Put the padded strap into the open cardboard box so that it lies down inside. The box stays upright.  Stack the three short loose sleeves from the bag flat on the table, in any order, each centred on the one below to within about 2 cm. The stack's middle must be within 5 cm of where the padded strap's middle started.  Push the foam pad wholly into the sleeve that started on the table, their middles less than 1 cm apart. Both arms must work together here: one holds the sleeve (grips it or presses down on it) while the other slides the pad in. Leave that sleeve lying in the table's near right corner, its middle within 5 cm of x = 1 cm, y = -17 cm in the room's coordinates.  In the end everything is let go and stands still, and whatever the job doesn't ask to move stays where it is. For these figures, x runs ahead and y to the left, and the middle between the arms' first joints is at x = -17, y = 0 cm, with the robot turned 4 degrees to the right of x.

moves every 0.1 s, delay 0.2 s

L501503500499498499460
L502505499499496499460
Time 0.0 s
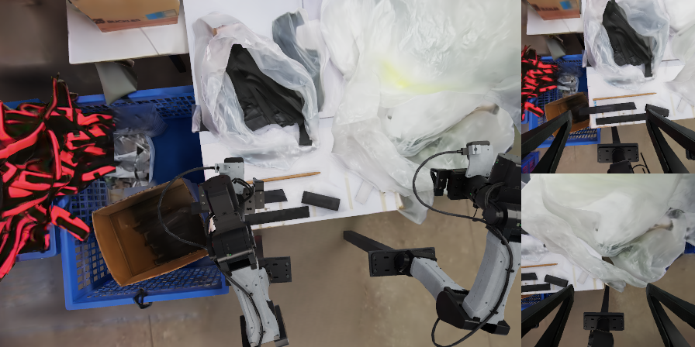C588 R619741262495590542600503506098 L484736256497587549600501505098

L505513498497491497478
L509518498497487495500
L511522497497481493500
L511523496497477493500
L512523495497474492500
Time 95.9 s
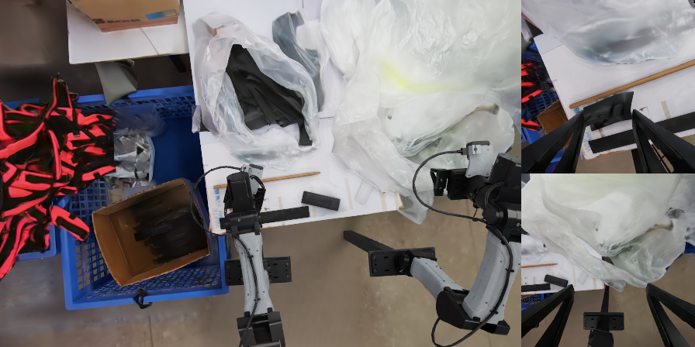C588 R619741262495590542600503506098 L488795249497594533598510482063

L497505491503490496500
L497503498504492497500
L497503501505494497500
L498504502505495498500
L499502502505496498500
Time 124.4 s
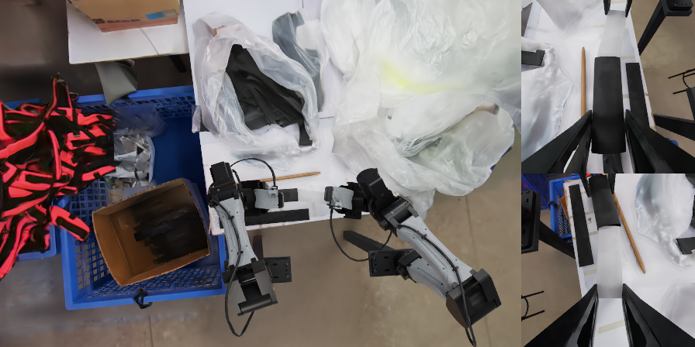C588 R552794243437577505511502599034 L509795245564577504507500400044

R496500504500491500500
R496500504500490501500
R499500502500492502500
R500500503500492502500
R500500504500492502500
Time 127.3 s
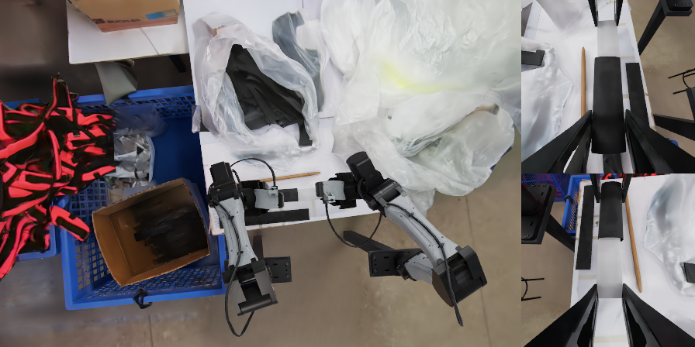C588 R545795247437577491489503599034 L509795245564577504506499400044

R480497500
R482497500
R482497501
R484497501
R485497501
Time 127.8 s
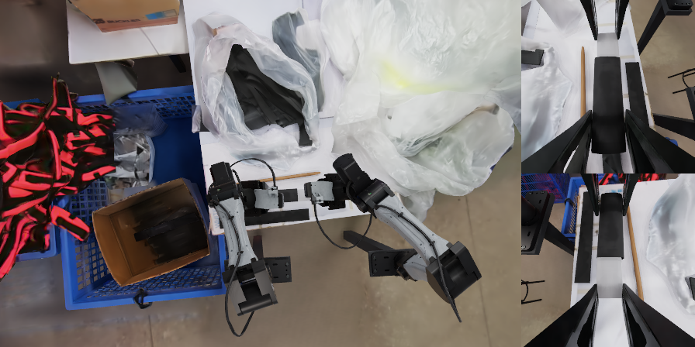C588 R538795246437577491490504599034 L509795244564577504506499400044

R485497501
R485497501
R487498501
R490498502
R492498502
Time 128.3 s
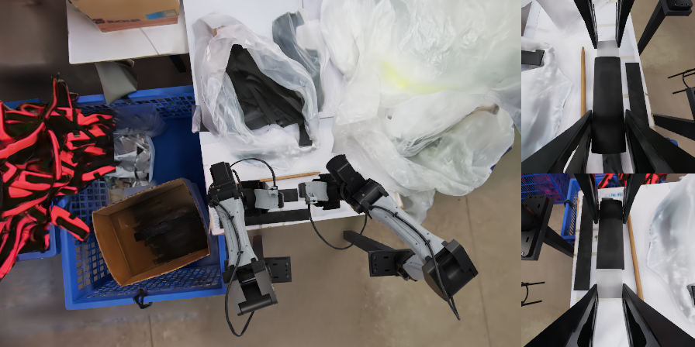C588 R535795246437577491490504599034 L509795245564577504506499400044

R493498502
R493498502
R493498502
R495498502
R498499502
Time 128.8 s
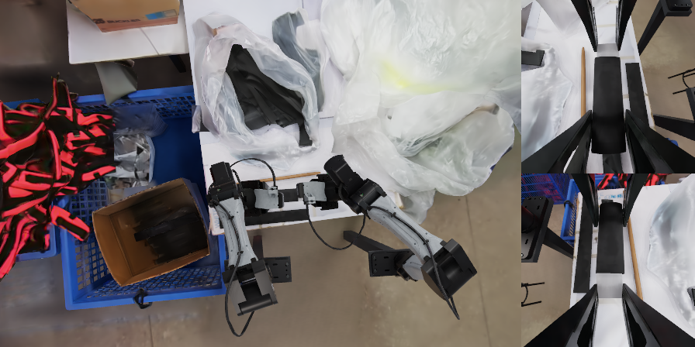C588 R533794246437577491490503599034 L509795245564577504507500400044

R499499502
R499499501500501500514
R499499501500500500513
R499499500500500501508
hold
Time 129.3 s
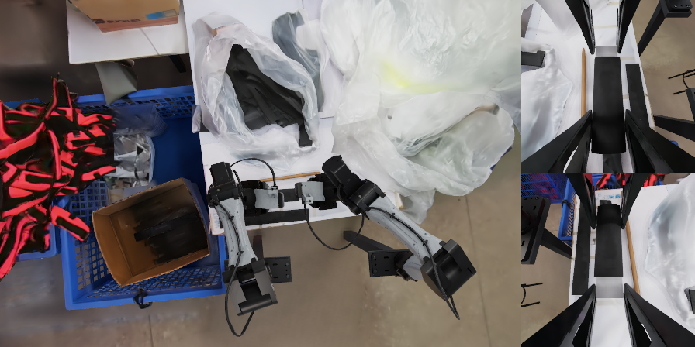C588 R533794247437578493491502600046 L509795245564577504507500400044

hold
R501500498
R504503498499500502500
R507505498499501505500
R512508497498501507500
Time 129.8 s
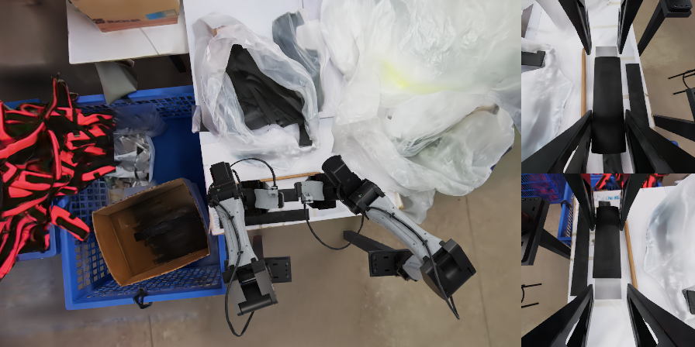C588 R532794248436577494491501600046 L509795245564577504507500400044

R516508495497501507500
R515503497497501507500
R513499497498501508500
R510498497499500507500
R511498497499500506500
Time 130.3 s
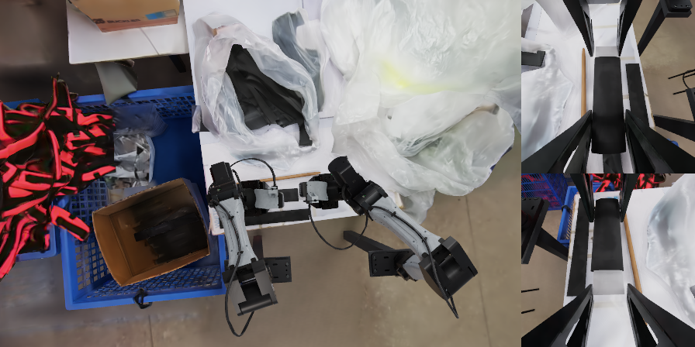C588 R535798247430572494493501600046 L509795245564577504507500400044

R511499497499500506500
R512499498499501507500
R510499497499500505500
R508497496499500503500
R505496497
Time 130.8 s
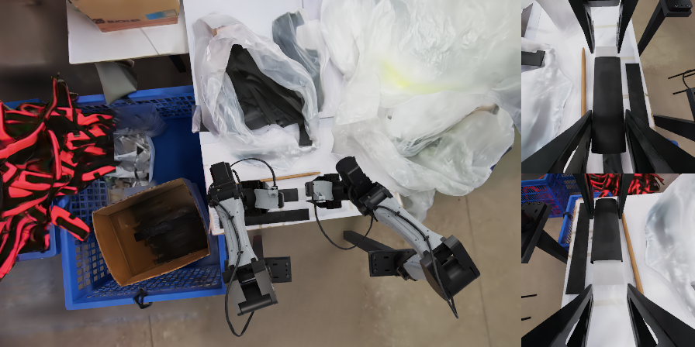C588 R537799247426567494494502600046 L509795245564577504507500400044

R505496498
R505496498
R505497498
R504497499
R503498499
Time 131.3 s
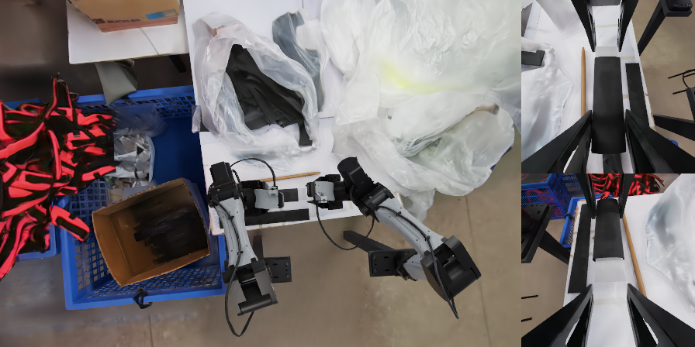C588 R538799246425566494494502600046 L509795245564577504507500400044

hold
hold
hold
hold
R500501500500500500460
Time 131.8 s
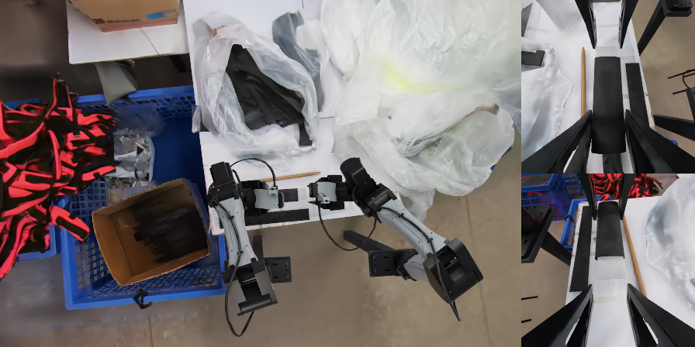C588 R538798246425565494494502600046 L509795245564577504507500400044

R500501500500500500460
R500500500500500500477
hold
hold
hold
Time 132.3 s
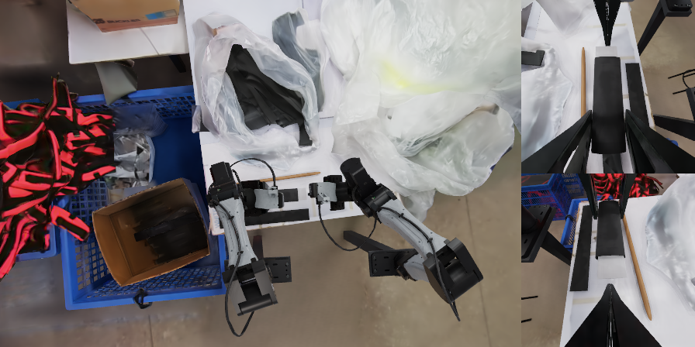C588 R538798246425565494494502600000 L509795245564577504507500400044

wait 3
R498500501
R496500500
R492500500
R488501499
R485502499
R483503498
R483504500
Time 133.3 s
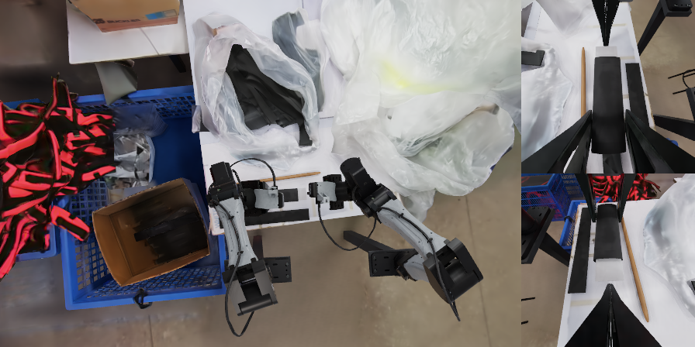C588 R537797246423564495493500600000 L509795245564577504507500400044

R482503502
R486503502
R489503502
R492501502
R492499502
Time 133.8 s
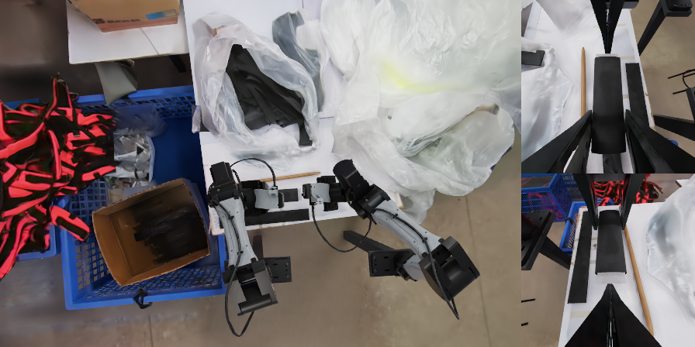C588 R533798246424564494493501600000 L509795245564577504507500400044

R492497502
R492496501
R490497501
R487497501
R487498501
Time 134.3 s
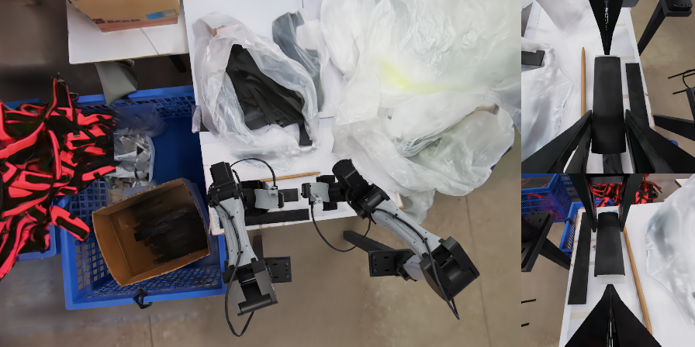C588 R532796246424564494494501600000 L509795245564577504507500400044

R489500500
R491502501
R493503501
R493503501
R493504501
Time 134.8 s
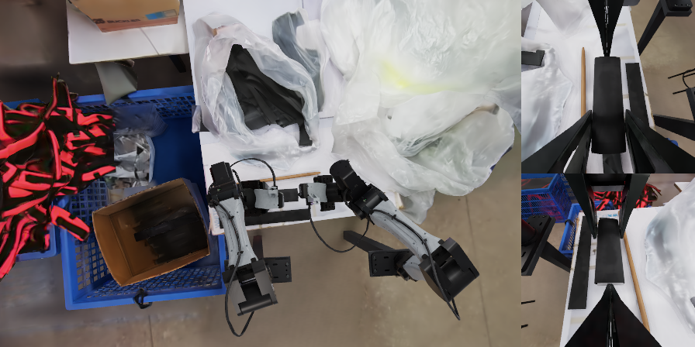C588 R530795246423564495493501600000 L509795245564577504507499400044

R493504501
R496504501
R497502500
L502498501
L502498501
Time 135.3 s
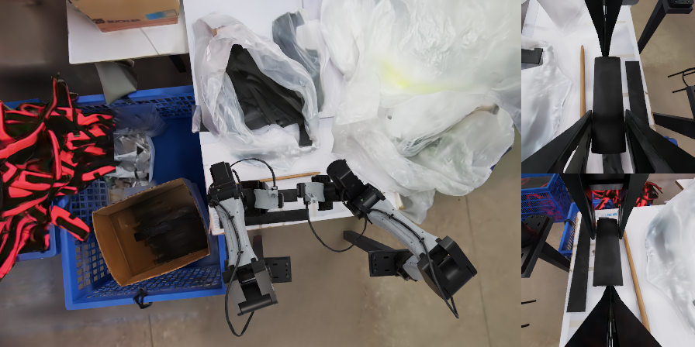C588 R529796246424565494494502600000 L509795244563578503506499400044

L502498501
L503498501
L503498500
L503498500
L502498500
L503498500
L502498500
L502498500
L502498500
L502498500
L502498500
R506498500 L502498500
R513497501 L502498500
R527493501 L502498500
R540489500500501500500 L502499500
R540489500
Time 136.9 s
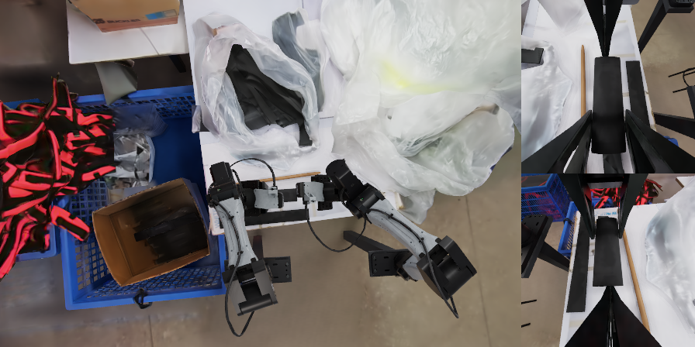C588 R531796246426566494494503600000 L509794245565576504507500400044

R542487497502502502500 L494506497498501506490
R544488494501503501500 L493507496498501507490
R549488493501504500500 L494508496498501507490
R534490494502502501500 L494507496498501507490
R534492494502502502500 L502506497498501506490
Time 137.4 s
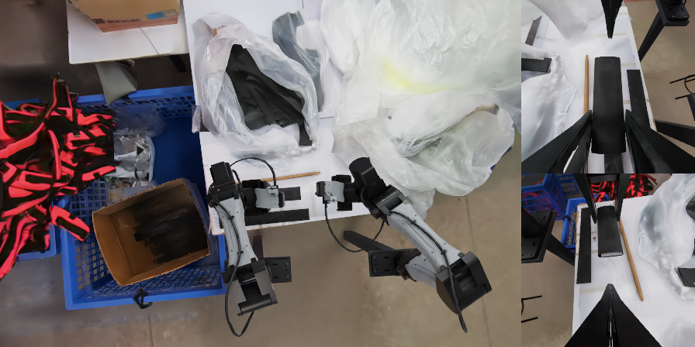C588 R547790246427568498501504600000 L511793245567574505507500400044

R539493491500503501500 L509504498499500504490
R547491491500505500500 L515503499
R532491493502503501500 L511502500
R531492493503502502500 L518502500498497500490
R537494490501503501500 L527503500499496500490
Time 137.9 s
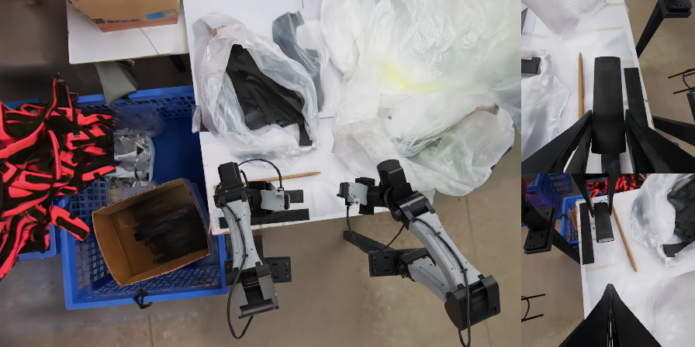C588 R560785246428569504508502600000 L514795244564577503504500400044

R544491491501505501500 L536503499498496499490
R530492493503502502500 L525501499497495499490
R528490496504502502500 L527502499495494498490
R533488496503503501500 L532503500497494498490
R540482499505505501500 L540503498497494498490
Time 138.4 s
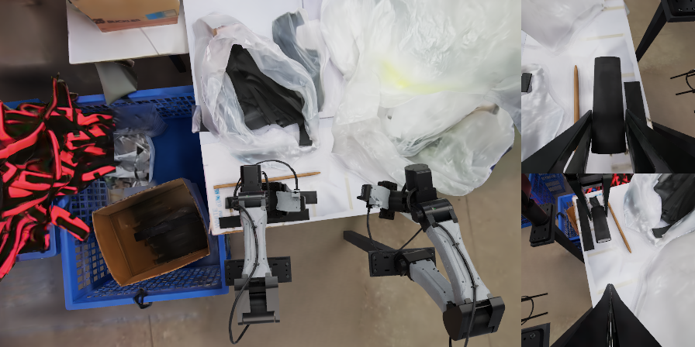C588 R574783243430571506515506599000 L525797243562578504504502400044

R527484503508502502500 L527501497495493499490
R526483505509503501500 L526502498494492499490
R531483504506505501500 L530504500496493500490
R538480506505507500500 L537505499496494500490
R527485505506504500500 L525504498495493501490
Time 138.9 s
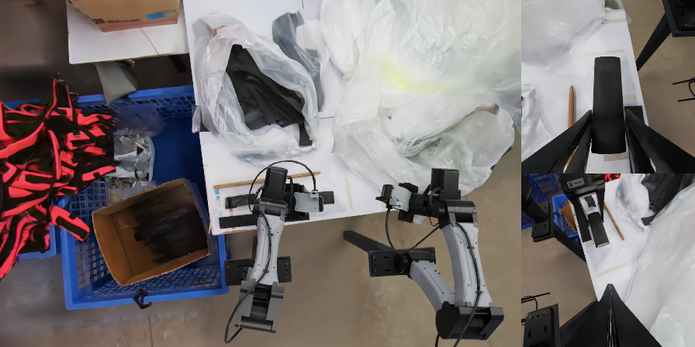C588 R587778243432572512524506597000 L540798243564577506505503400044

R527487506505504500500 L524505500495492501490
R532487505503506500500 L528506501496493501490
R539484508503508499500 L536507500497494501490
R529489505504505498500 L524509499495494502490
R529489504504504498500 L524512500494493502490
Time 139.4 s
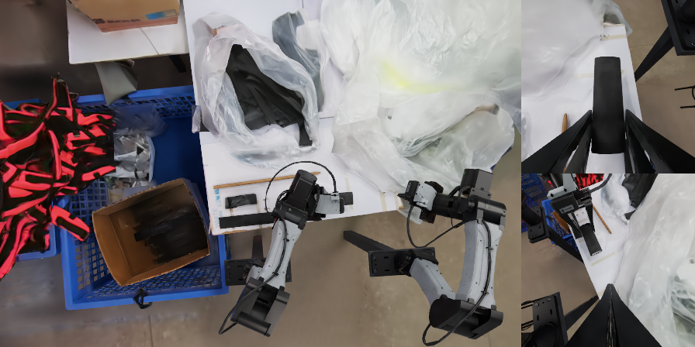C588 R601771246434573521535505594000 L555798241565576507506504400044

R532488503502506498500 L530511504496493502490
R535488505502507498500 L535511503497494502490
R529490503502506498500 L537511505498494502490
R522493501501504498500 L537508510499493501490
R515496499501503499500 L531506511499494500490
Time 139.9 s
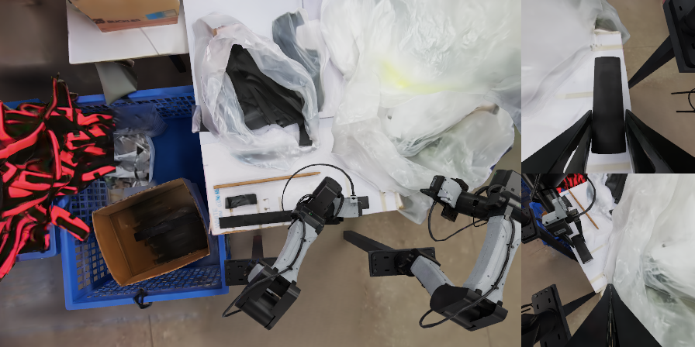C588 R613765249439574528543502590000 L567803238563578505508500400044

R509498498 L525507510500494500490
R505500496 L522507511500495500490
R503500496 L521507510500496500490
R503500496 L518506510501496500490
R503500496 L515505510501497500490
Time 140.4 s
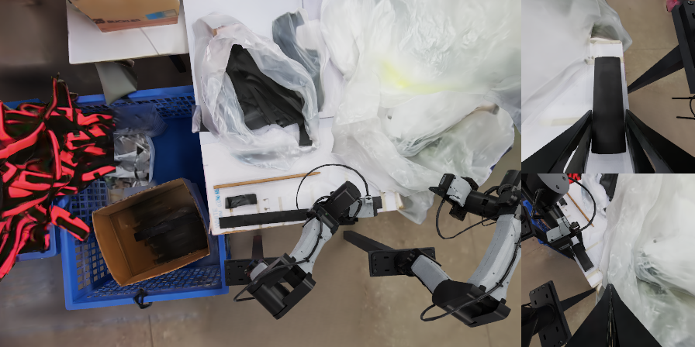C588 R616764250440575529544501590000 L577807238562578505511498401044

R503500496 L513505510501497500490
R502500497 L512505510502497500490
R500500497 L512504509
R499500498 L511503509
R499500498 L508504510
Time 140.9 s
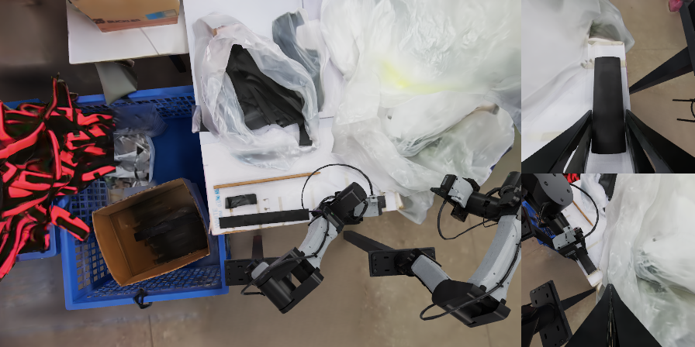C588 R617764249440575530545501589000 L580810238562579506512499401044

R499500499 L507504510
R499500499 L506503509
R498501499 L505503508
L505502508
L505502508
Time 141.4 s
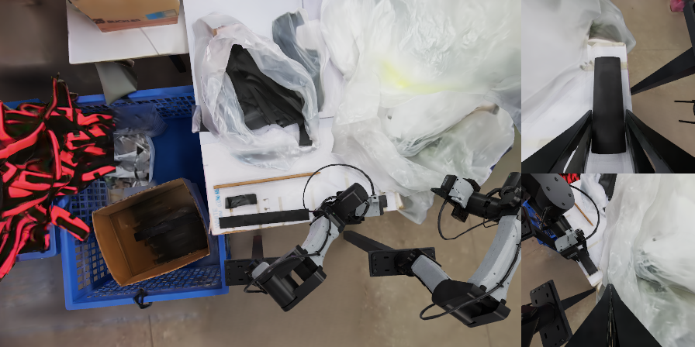C588 R617764249440575530545501589000 L581810238562578507512499401044

L505502507
L505502508
L503502506
L501502504
L500501502
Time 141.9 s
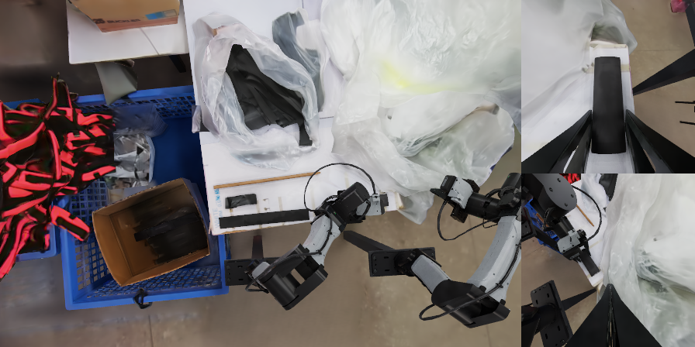C588 R617764248440574529545501589000 L583811239562578508513500401044

L500501502
hold
hold
hold
hold
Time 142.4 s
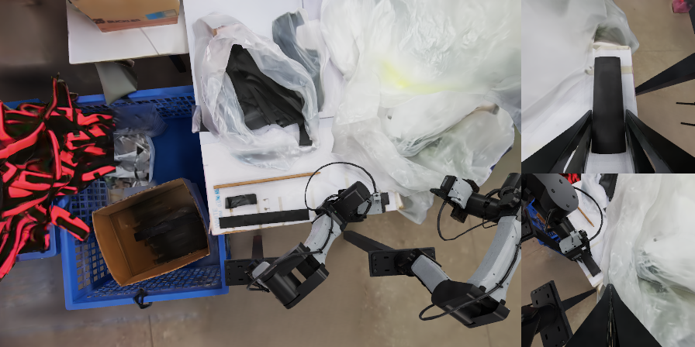C588 R617764248440574530545501589000 L583811240562578508514500401044

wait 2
R500500500500500500540 L499501499500501500514
R500500500500500500540 L499501499500501500512
R500500500500500500537 L499500499500500500508
R500500500500500500516
R500500500500500500507
hold
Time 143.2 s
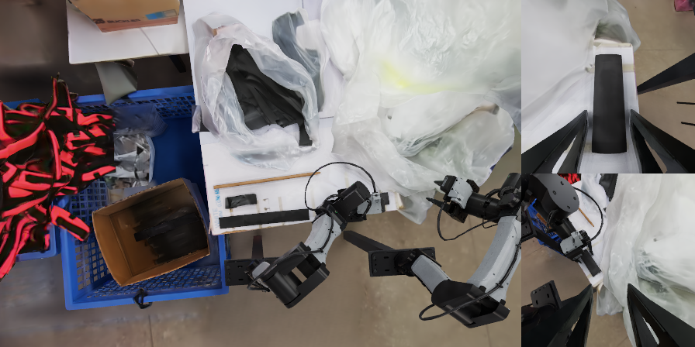C588 R617764248440574530545501589054 L583811240561579509514500401056

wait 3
L499498499
L496493498
L492489498
L483479497
L477471497
L472466500
L471466501501502497500
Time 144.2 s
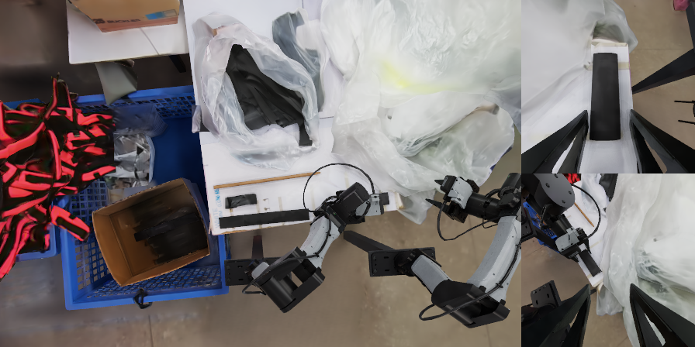C588 R617764248440574530545501589054 L579807238560580508515499401056

L474472500501503498500
L477476499501503498500
L481479500502503498500
L484480501502503497500
L488482502502503497500
